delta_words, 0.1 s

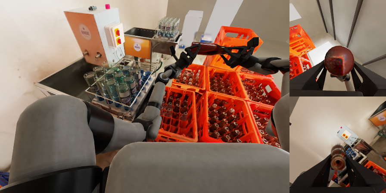R 399 222 512, -83 -18 53, 21 78 59, 38. L 278 228 550, 72 -55 43, -22 -76 -61, 58. Base. Camera 871, 1 74 67, 100 -1 0

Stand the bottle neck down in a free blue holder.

R left 2 up 2 near 2 ccw 1 tipleft 1 open 15 L up 2 tipaway 0 close 41 B500500500
